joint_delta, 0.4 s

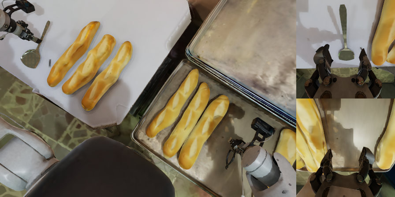R joints -111 44 105 -117 52 33 32, 408 -309 99, 29 -2 -96, -5 -100 1, 89. L joints 100 26 -59 -65 -27 -39 -37, 321 696 97, 27 -1 -96, -4 -100 0, 84. Camera 208 -10 890, 20 13 -97, 56 -83 0

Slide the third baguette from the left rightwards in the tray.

R383583680469653623405501 L500500500500500500500501
